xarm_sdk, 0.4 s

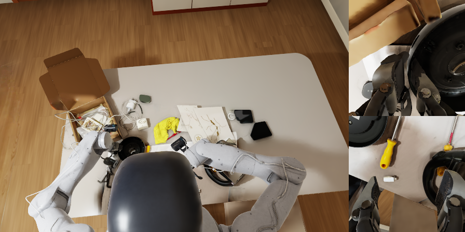R 310 -134 144, 7 5 -100, 58 -82 0, 79. L 437 261 24, 10 -14 -99, -8 -99 13, 3. Camera 74 -46 1225, 41 -1 -91, -6 -100 -2
right.set_servo_cartesian([309.9, -133.6, 144.0, 180.0, -4.8, 35.3])
right.set_gripper_position(560)
left.set_servo_cartesian([436.7, 261.2, 24.0, 172.6, -6.3, -3.9])
left.set_gripper_position(23)

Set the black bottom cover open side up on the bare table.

right.set_servo_cartesian([311.4, -134.5, 145.1, 179.7, -5.0, 35.4])
right.set_gripper_position(564)
left.set_servo_cartesian([436.3, 260.9, 63.9, 172.7, -6.3, -4.0])
left.set_gripper_position(0)
